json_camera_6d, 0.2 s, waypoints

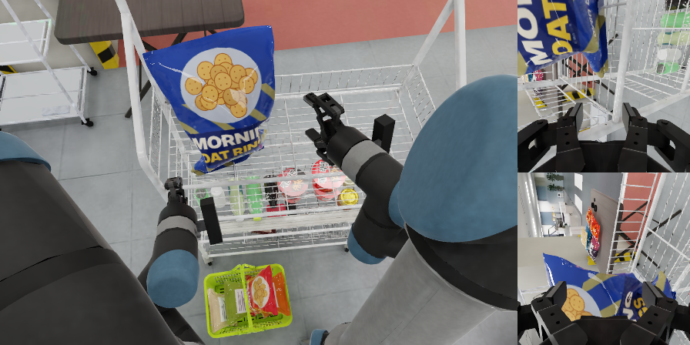R 107 -120 698, -47 -60 65, 15 68 72, 85. L -178 46 754, -18 -42 89, 14 88 45, 45. Camera 1651, 1 -42 -91
{"right": {"position": [0.107, -0.120, 0.698], "rotation": [0.873, -0.432, 0.227, 0.146, 0.675, 0.723], "gripper": 0.085}, "left": {"position": [-0.178, 0.046, 0.754], "rotation": [0.975, -0.202, 0.097, 0.138, 0.884, 0.446], "gripper": 0.045}}

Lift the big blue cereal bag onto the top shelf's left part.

{"right": {"position": [0.106, -0.120, 0.698], "rotation": [0.873, -0.431, 0.227, 0.146, 0.676, 0.723], "gripper": 0.085}, "left": {"position": [-0.179, 0.048, 0.762], "rotation": [0.980, -0.179, 0.086, 0.128, 0.899, 0.419], "gripper": 0.045}}
